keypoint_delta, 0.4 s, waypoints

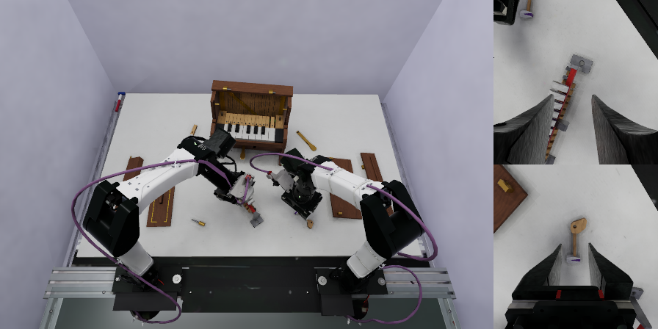R 209 918 364, 0 100 1, -66 0 -75, 34. L 1 820 367, 69 64 -33, -54 17 -82, 36. Camera 971, 1 86 51, 100 -1 0

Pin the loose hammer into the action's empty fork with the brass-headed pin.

R500500500497500496503500503 L510488500508479482515475488
